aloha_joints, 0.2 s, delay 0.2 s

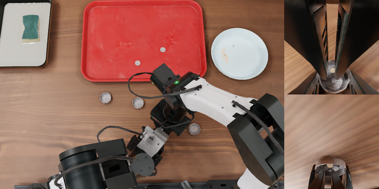R joints 38 105 56 -46 -23 77, 181 -28 25, -29 27 -92, -66 -75 -2, 9. L joints -73 114 9 73 -29 -15, 169 -22 12, 68 -57 -47, -64 -77 -1, 35. Camera 17 29 913, 30 0 -95, -2 -100 0
[-1.273, 1.989, 0.155, 1.268, -0.500, -0.269, 0.37, 0.656, 1.830, 0.984, -0.802, -0.404, 1.343, 0.09]

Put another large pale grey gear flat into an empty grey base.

[-1.273, 1.989, 0.155, 1.268, -0.500, -0.269, 0.35, 0.575, 1.742, 1.086, -0.934, -0.375, 1.241, 0.11]
